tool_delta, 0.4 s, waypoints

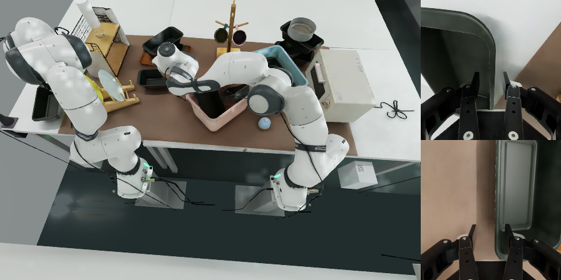R -221 891 750, -16 96 25, -6 -26 96, 46. L -851 900 699, -19 90 -39, 94 29 21, 36. Camera 951, 1 91 42, 100 -1 0

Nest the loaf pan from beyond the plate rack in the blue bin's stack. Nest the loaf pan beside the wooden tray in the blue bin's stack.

R509509520498503501486 L502501508501501501464
